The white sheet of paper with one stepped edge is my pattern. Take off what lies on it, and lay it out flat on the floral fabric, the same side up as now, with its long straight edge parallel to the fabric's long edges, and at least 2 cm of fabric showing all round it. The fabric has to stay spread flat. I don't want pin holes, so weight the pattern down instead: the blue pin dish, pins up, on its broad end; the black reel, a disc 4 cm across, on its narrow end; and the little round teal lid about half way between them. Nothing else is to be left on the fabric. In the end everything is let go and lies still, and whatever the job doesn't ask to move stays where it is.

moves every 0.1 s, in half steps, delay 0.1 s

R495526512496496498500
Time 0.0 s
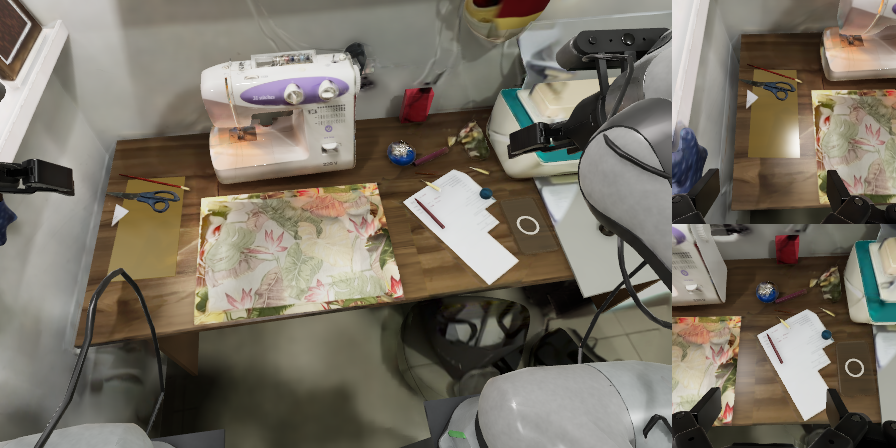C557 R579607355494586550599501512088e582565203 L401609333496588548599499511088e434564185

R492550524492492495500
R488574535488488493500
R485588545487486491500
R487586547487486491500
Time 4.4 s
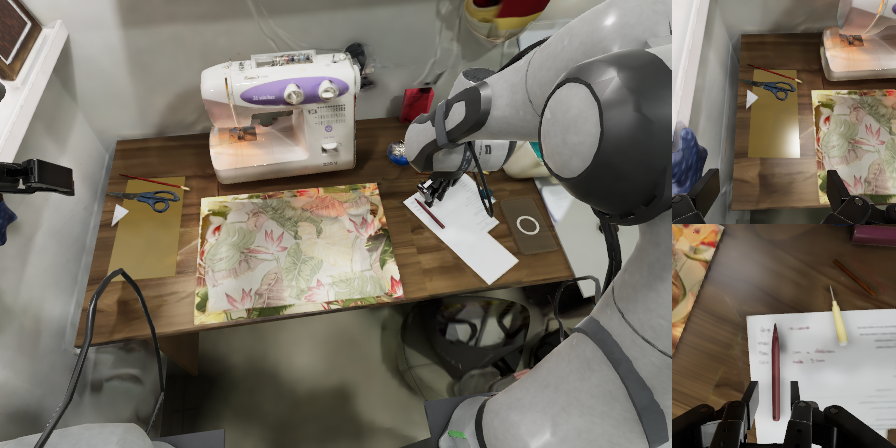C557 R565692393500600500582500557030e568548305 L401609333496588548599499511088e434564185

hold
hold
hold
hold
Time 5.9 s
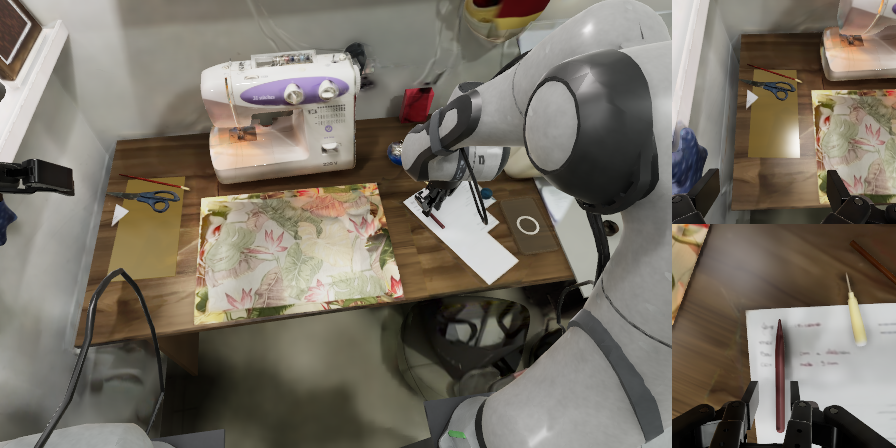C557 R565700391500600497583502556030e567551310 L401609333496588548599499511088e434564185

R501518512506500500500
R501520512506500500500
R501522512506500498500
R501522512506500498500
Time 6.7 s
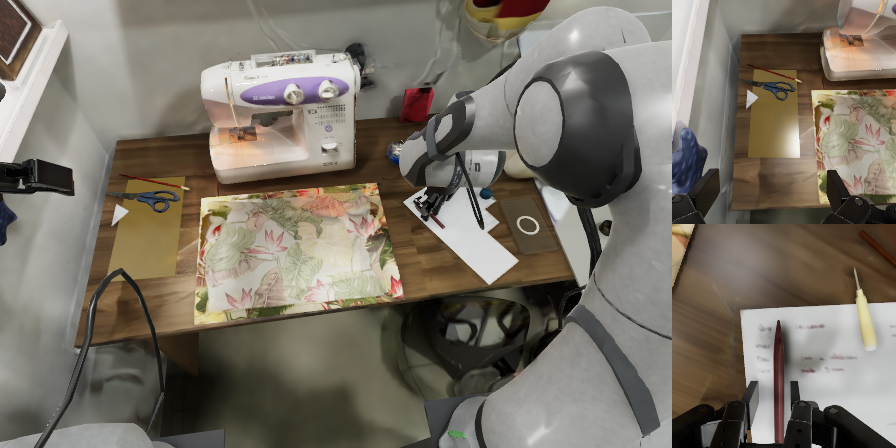C557 R565704391500600497582502557030e567553313 L401609333496588548599499511088e434564185

R501502512506500500500
R502504506
hold
hold
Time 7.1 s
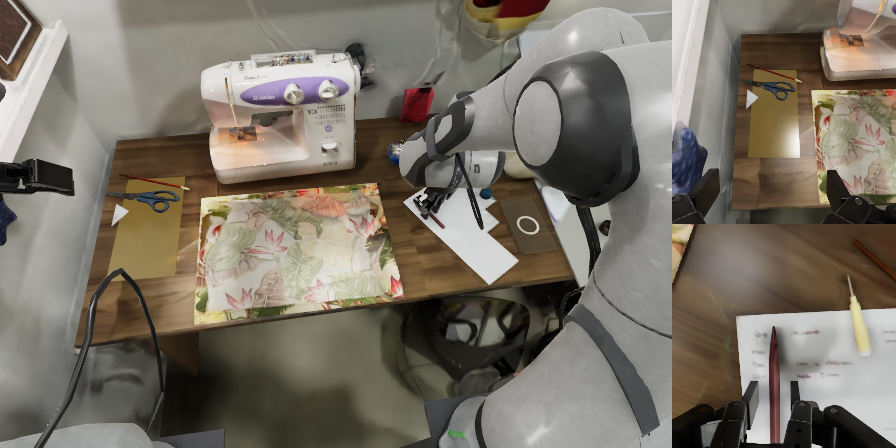C557 R565704392500600499582501557030e567553313 L401609333496588548599499511088e434564185

hold
hold
hold
hold
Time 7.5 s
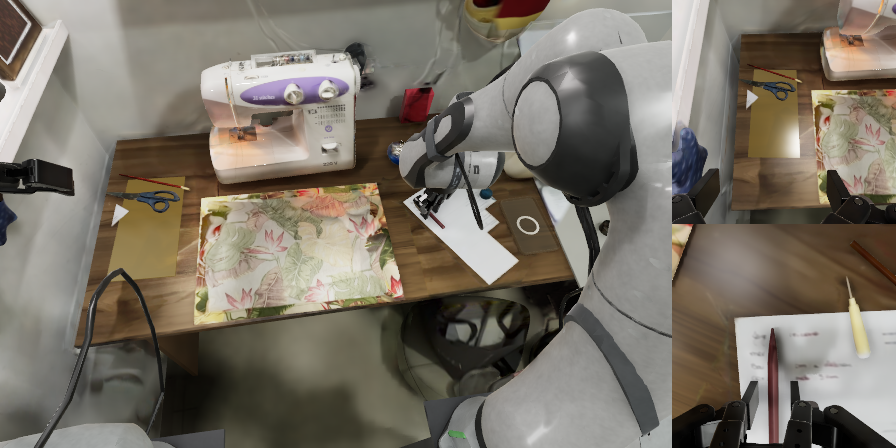C557 R565705393500600499582501557030e567553313 L401609333496588548599499511088e434564185

hold
hold
hold
hold
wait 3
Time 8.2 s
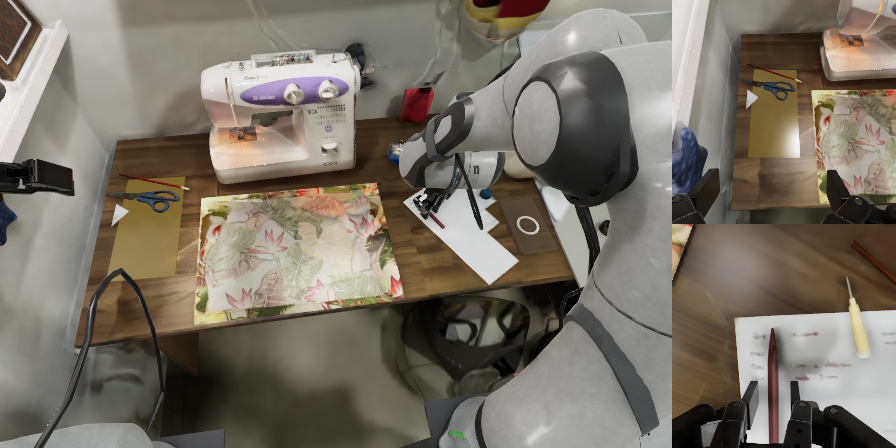C557 R565705392500600500582501557030e567553313 L401609333496588548599499511088e434564185

hold
hold
hold
hold
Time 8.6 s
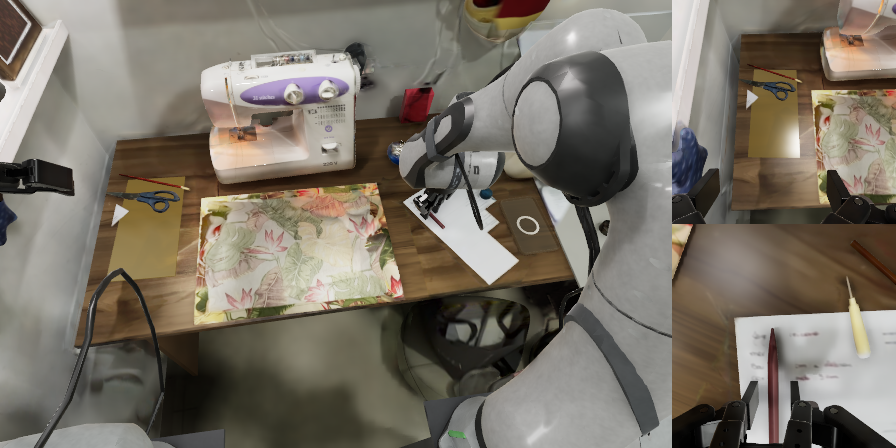C557 R565705392500600500582501557030e567553313 L401609333496588548599499511088e434564185

R500498498500500500470
R500498498500500500470
R500498496500500500472
R500500496500500500483
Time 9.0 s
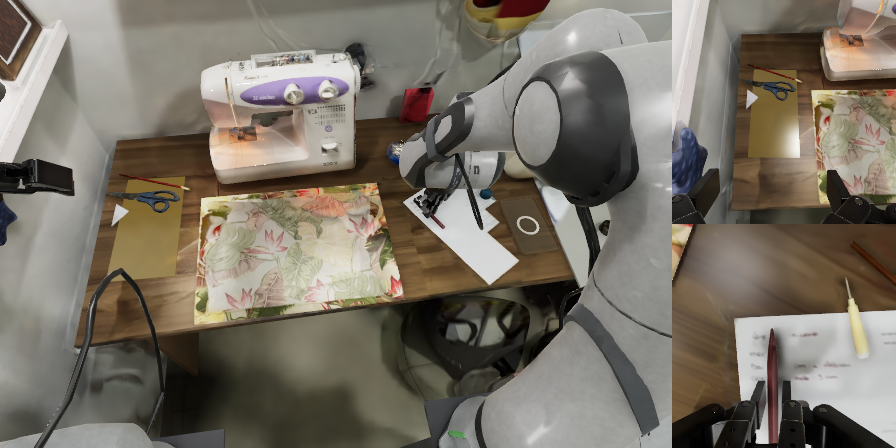C557 R565704393500600500582500557013e567553313 L401609333496588548599499511088e434564185

R500500496500500500491
R500500498500500500492
R500500498500500500492
R500500498
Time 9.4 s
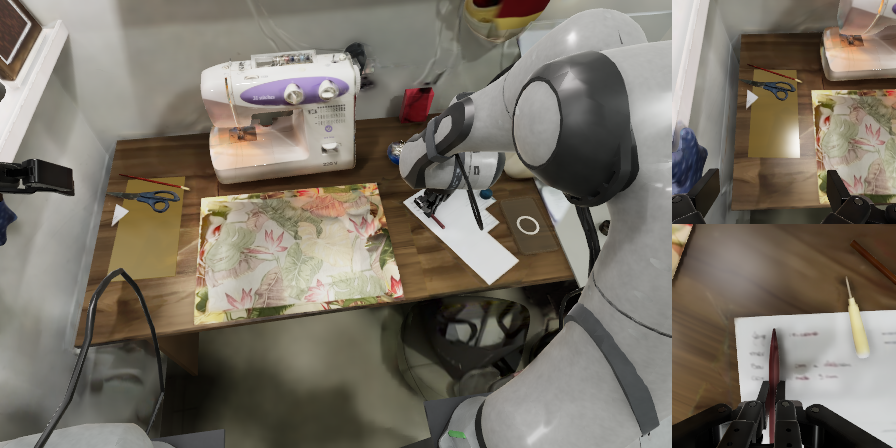C557 R565705392500600500582500557008e567553313 L401609333496588548599499511088e434564185

R500500498
R500500498
R498500498
R500486498
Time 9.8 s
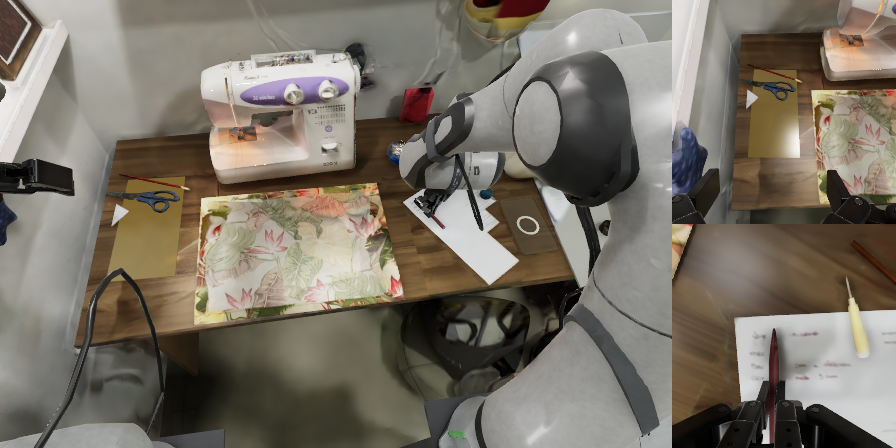C557 R565705392500600500582500557008e567553313 L401609333496588548599499511088e434564185

R500474498
R500464498
R500456502
R500460504
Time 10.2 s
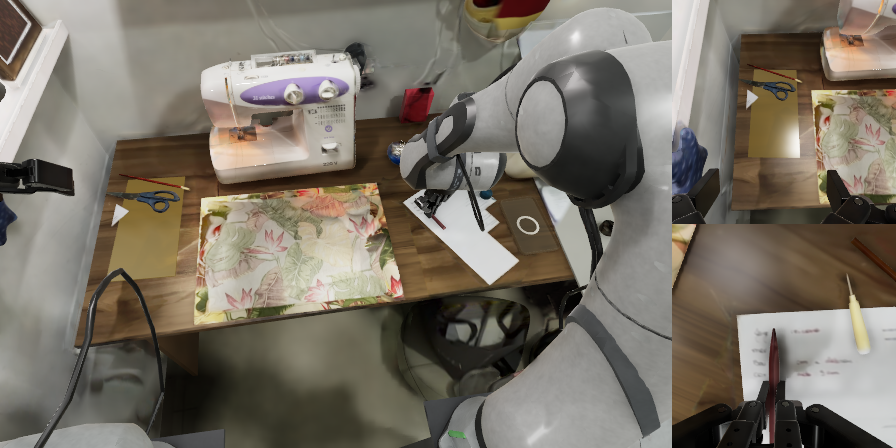C557 R565703392499600500582500557008e567552312 L401609333496588548599499511088e434564185

R500466504
R502476502
R502482502
R504484502
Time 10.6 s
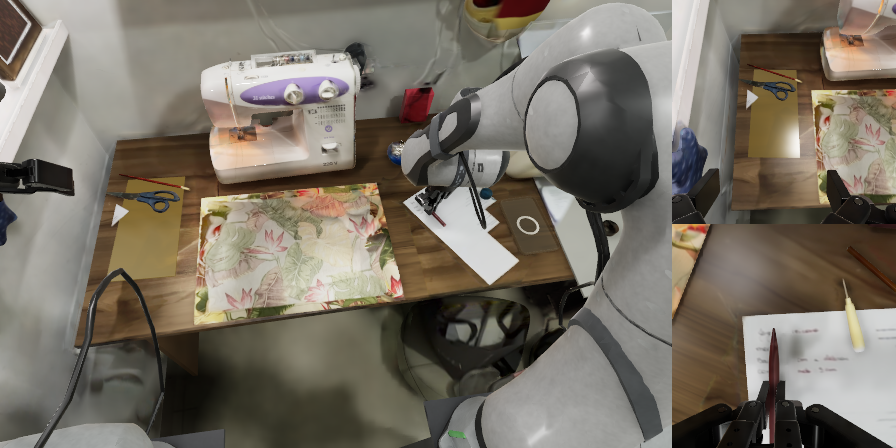C557 R565701392499600501583501557008e567551310 L401609333496588548599499511088e434564185

R504484504
R504486506
R504488506
R501494508
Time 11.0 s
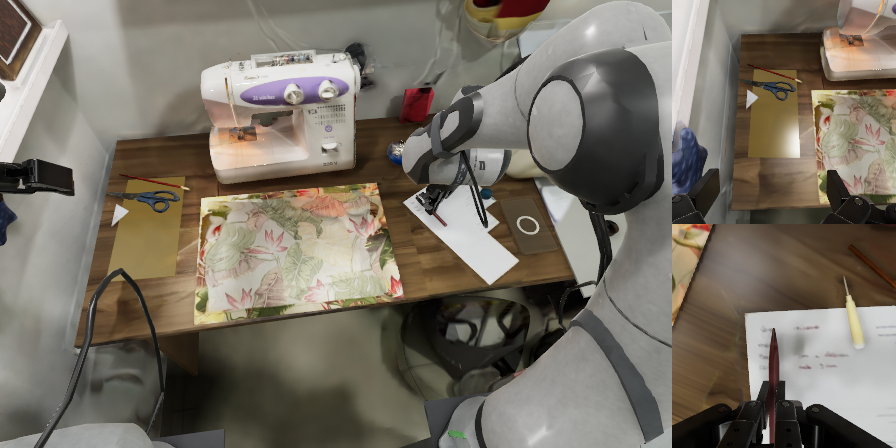C557 R565699391499600500582501557008e568550309 L401609333496588548599499511088e434564185

R499498508
R498502506
R498504504
R500506502
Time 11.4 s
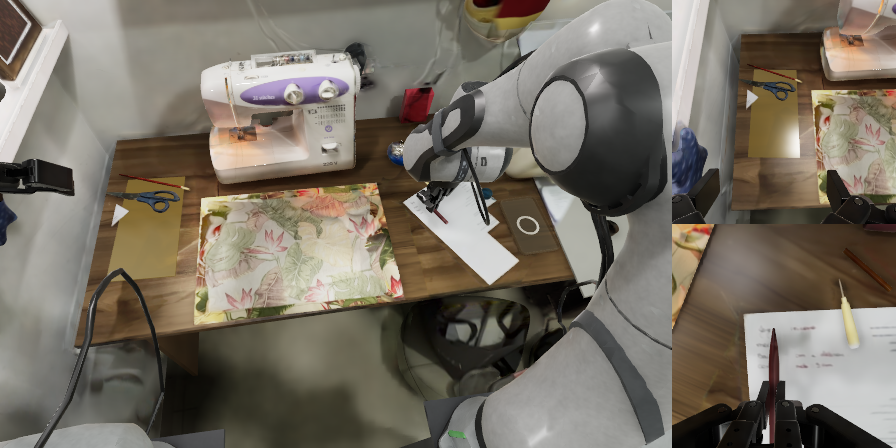C557 R565698392499600500582501557008e568550309 L401609333496588548599499511088e434564185

R500506502
R502506502
R502506502
R502506502
R500506502
R500504502
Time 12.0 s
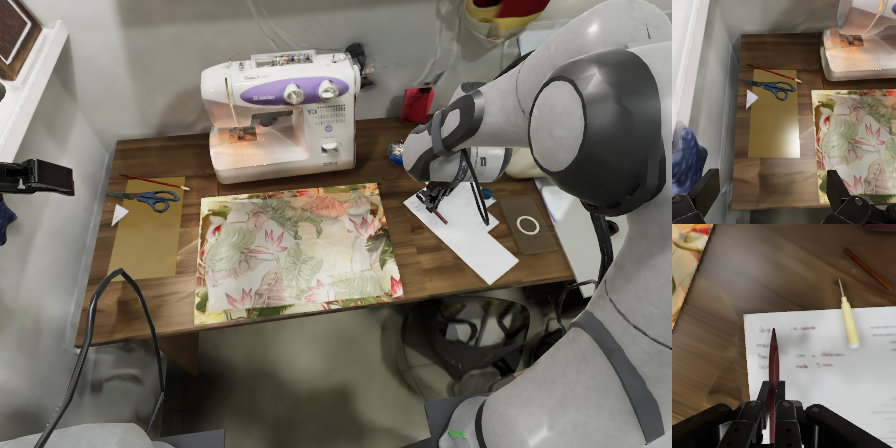C557 R565698392500600500582501557008e568550309 L401609333496588548599499511088e434564185

R500502504
hold
hold
hold
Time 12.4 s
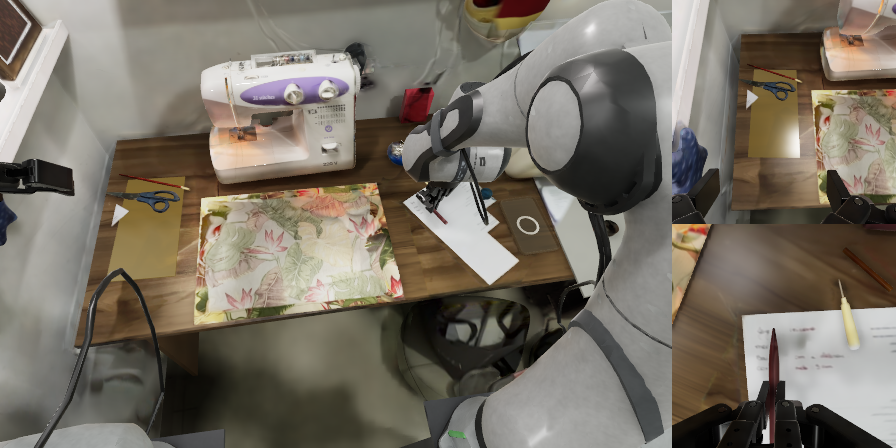C557 R565699392500600500582500557008e567550309 L401609333496588548599499511088e434564185

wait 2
R497500482500490500492
R496500466500480500492
R494498441500466500492
R491496421500456500492
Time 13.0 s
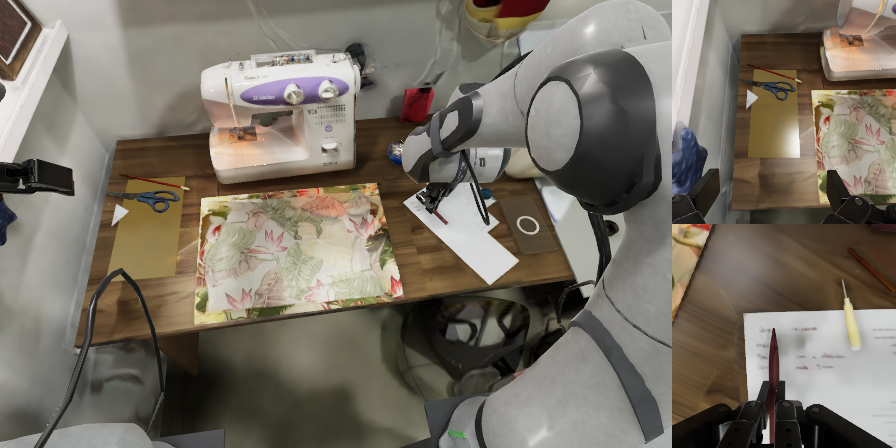C557 R565699391501600499580500560008e567550309 L401609333496588548599499511088e434564185

R490488409504450502492
R490482403506446504492
R491478399506444504492
R493476399506444504492
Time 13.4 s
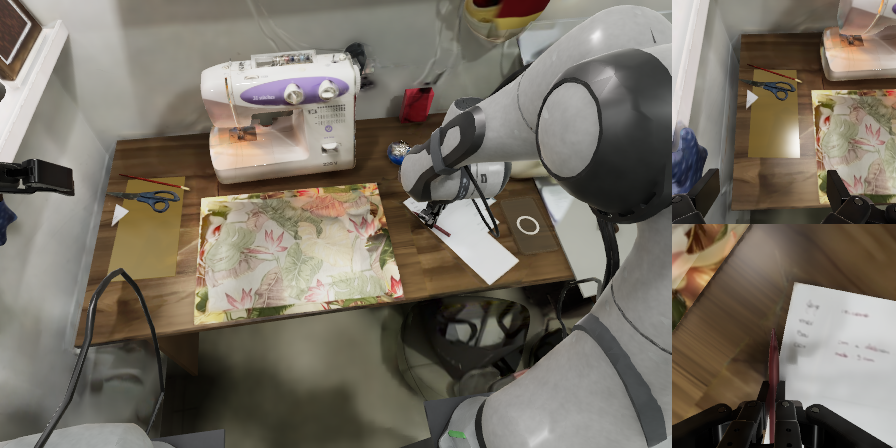C557 R564701381502600497564501577008e568548305 L401609333496588548599499511088e434564185

R495476399506444504492
R497476402508444505492
R497476402508444505492
R497476402508444505492
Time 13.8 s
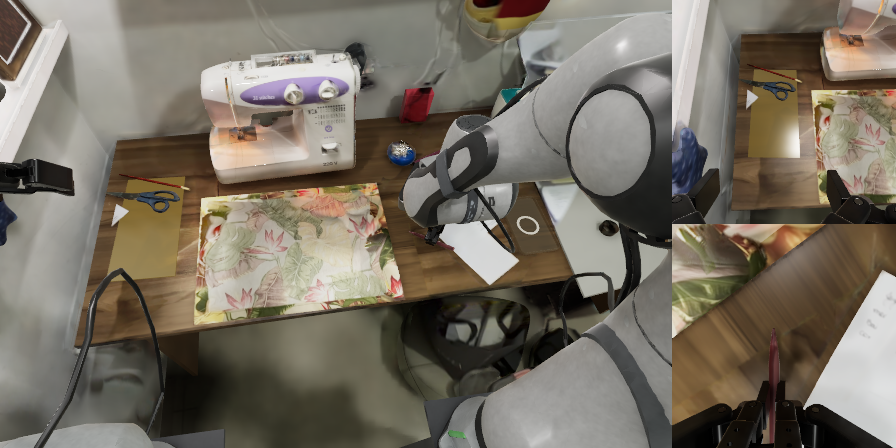C557 R562700366501600496539503592008e570543297 L401609333496588548599499511088e434564185

R496478404508444505492
R498478408508446505492
R501478430508460503492
R502488440508466503492
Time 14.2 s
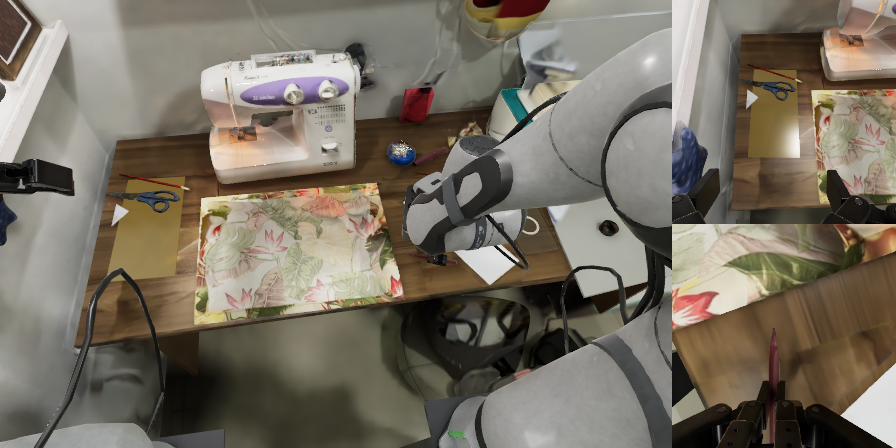C557 R561700355501600496517504598008e571541291 L401609333496588548599499511088e434564185

R501494450508470503492
R501502456508472503492
R501504462508474503492
R502506474508482503492
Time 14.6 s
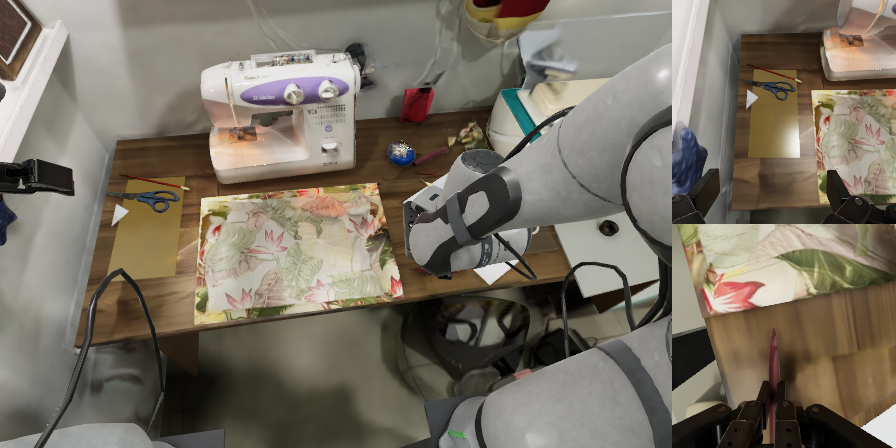C557 R561701349501600497504503600008e571540287 L401609333496588548599499511088e434564185

R501506482506488502492
R501508490506492502492
R500512494506494502492
R500518496506494502492
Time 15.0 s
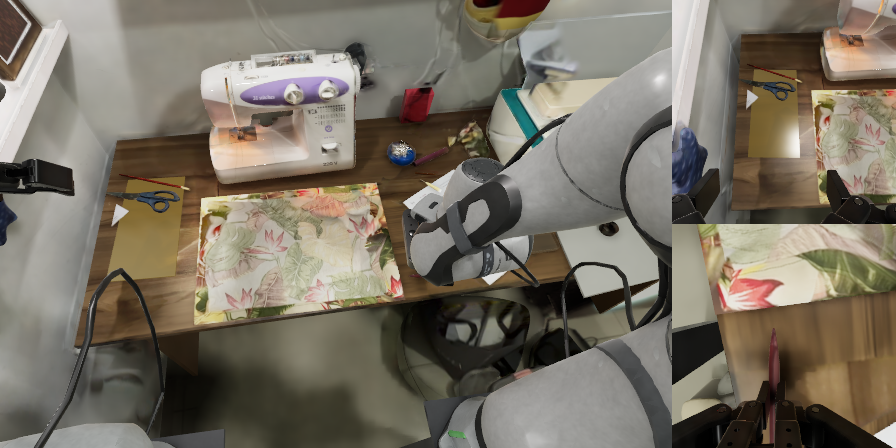C557 R561702346501600497500503600008e571540287 L401609333496588548599499511088e434564185

R502518496506494502492
R502514496504496502492
R502508496504496502492
R500504498504496502492
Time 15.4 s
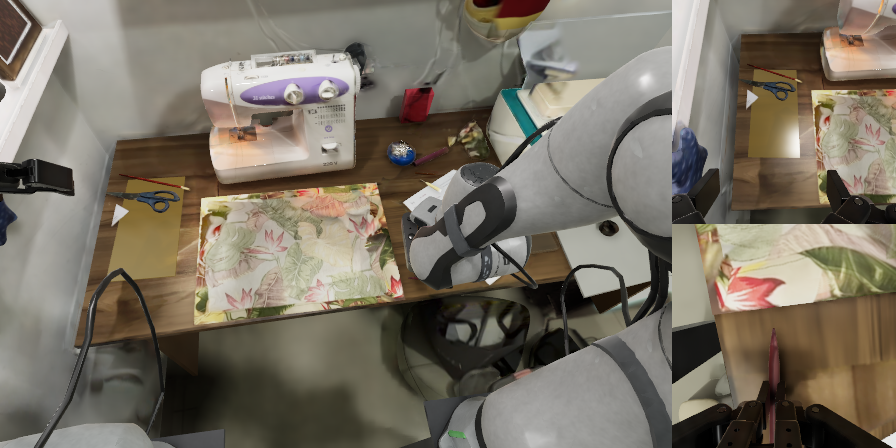C557 R561704346501600498499502600008e571541290 L401609333496588548599499511088e434564185

R500500500506496502492
R500500502506496502492
hold
R502500494
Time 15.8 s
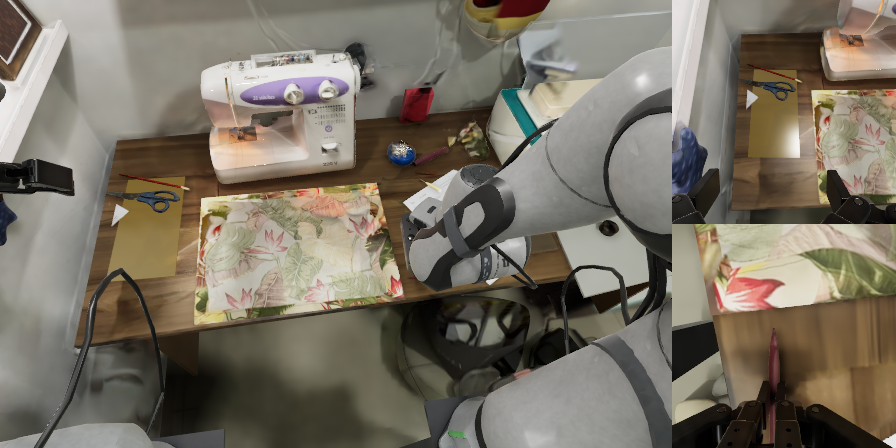C557 R561704346501600499497501600008e571541290 L401609333496588548599499511088e434564185

R502500496
hold
hold
hold
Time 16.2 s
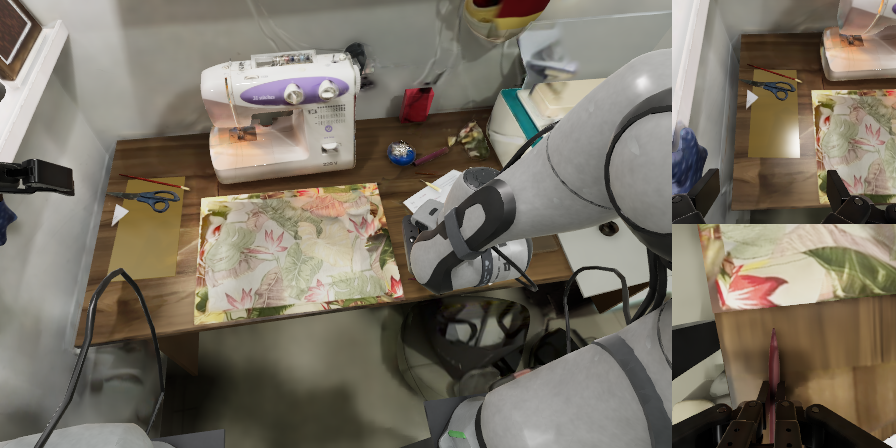C557 R561704346500600500497500600008e571541290 L401609333496588548599499511088e434564185

R500498498500500500518
R500498498500500500518
R500498498500500500518
R500498498500500500508
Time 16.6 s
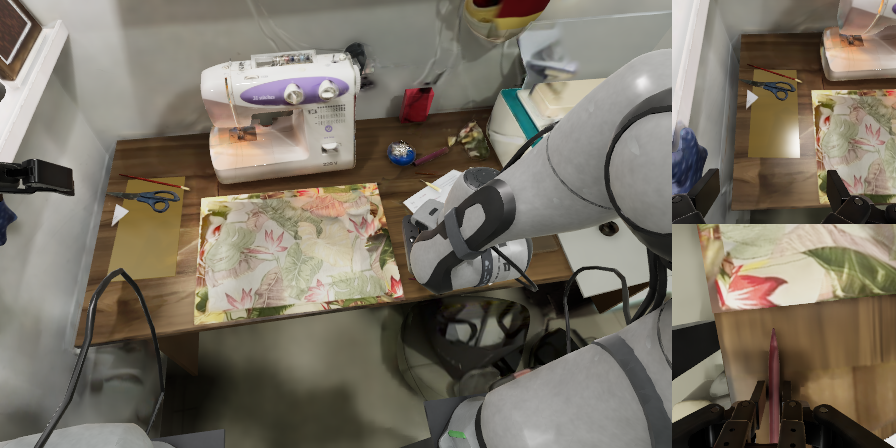C557 R561705346500600500497500600027e571541290 L401609333496588548599499511088e434564185

hold
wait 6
R500474500
R500452500
R517442521
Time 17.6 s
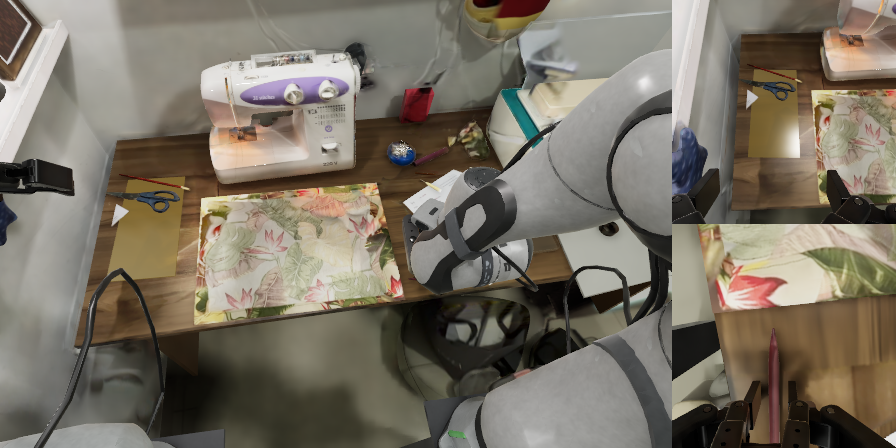C557 R561703347500600501497499600026e571540288 L401609333496588548599499511088e434564185

R533440538
R539450545
R550468560496502500500
R555484570494502500500
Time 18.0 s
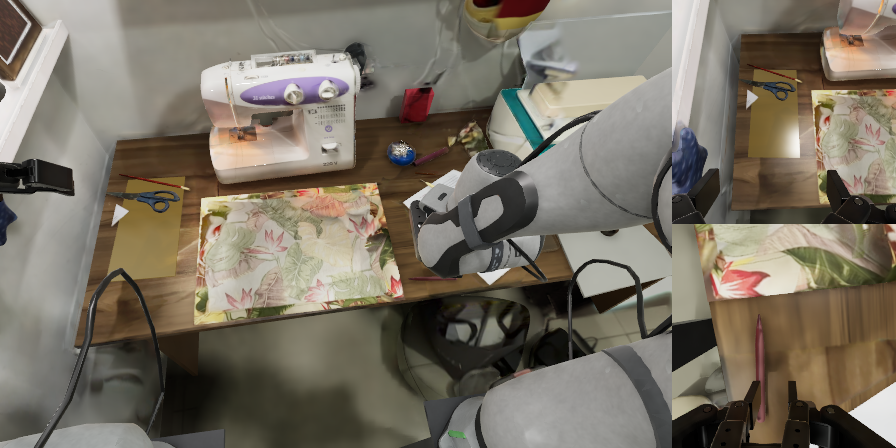C557 R564696351500600502497498600026e573538282 L401609333496588548599499511088e434564185

R555494572494502500500
R559502580492502499525
R561510582492502497525
R559514582490502497524
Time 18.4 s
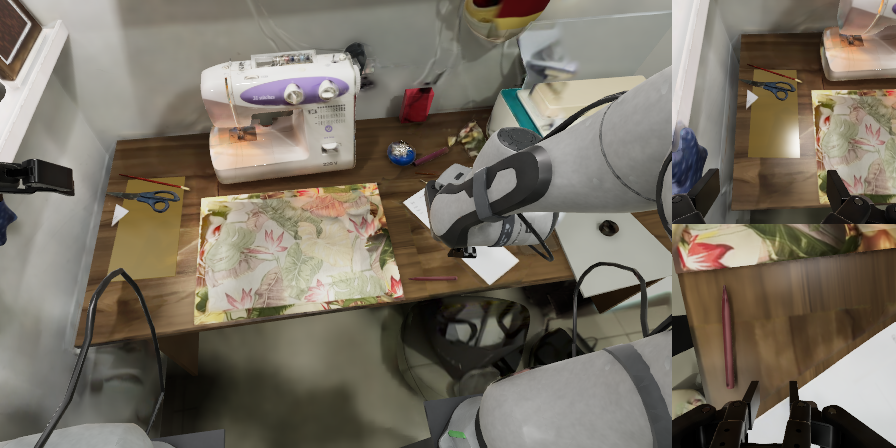C557 R573692362499600504498496600038e575539284 L401609333496588548599499511088e434564185

R560518584490502497514
R560518586490502499500
R558518584490502499500
R560520586490502499500
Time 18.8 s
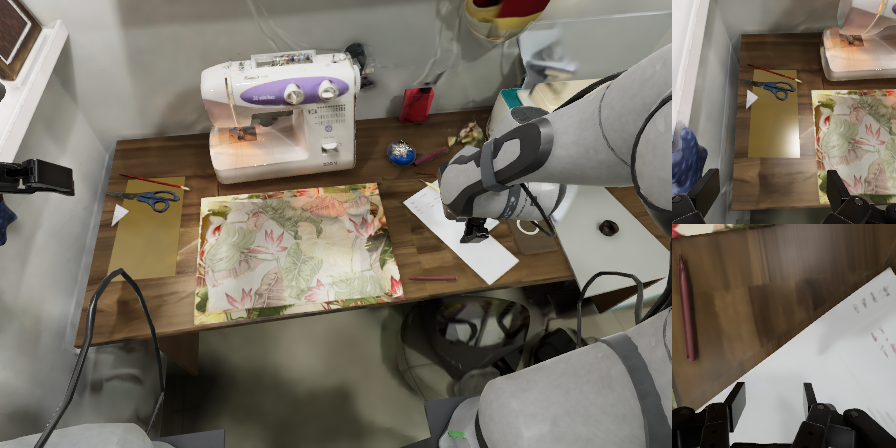C557 R580691372499600504499496600053e576540290 L401609333496588548599499511088e434564185

R562520588490502497500
R560520584492502497500
R562520586492502499500
R562520586490502499500
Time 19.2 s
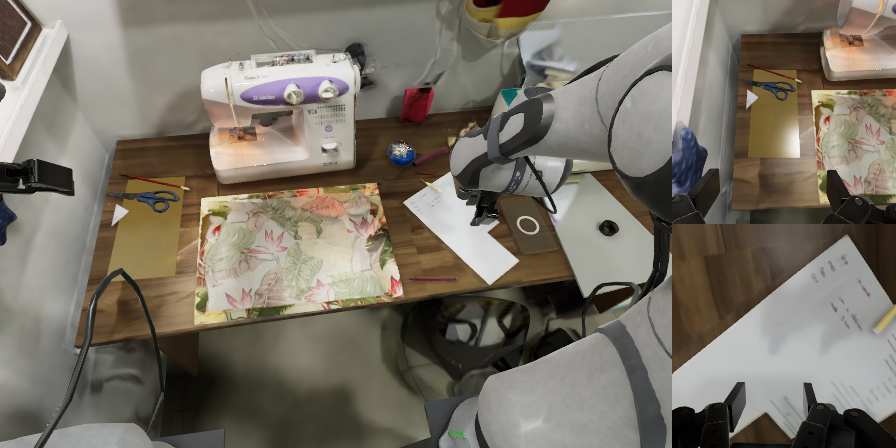C557 R589690385500600504501496600053e577544298 L401609333496588548599499511088e434564185

R560520584490502499500
R559522582490502499500
R555524576492502499500
R550526567492500499500
